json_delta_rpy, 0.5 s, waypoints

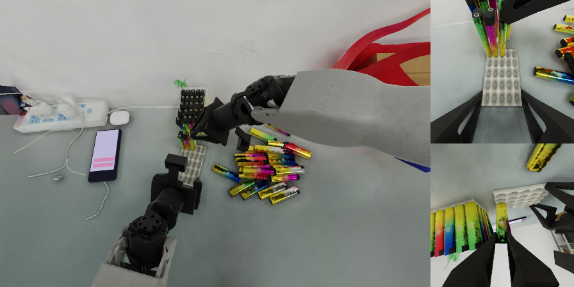R 532 101 82, 3 71 -70, -95 23 19, 21. L 431 135 13, 70 -15 -70, -22 -97 -1, 69. Camera 287 50 532, 43 0 -90, -1 -100 -1

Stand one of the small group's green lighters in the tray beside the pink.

{"right": {"position": {"x": -11.1, "y": 4.3, "z": -6.9}, "rotation": {"roll": -2.6, "pitch": -9.7, "yaw": 0.3}, "grip": 0.11}, "left": {"grip": 0.72}}
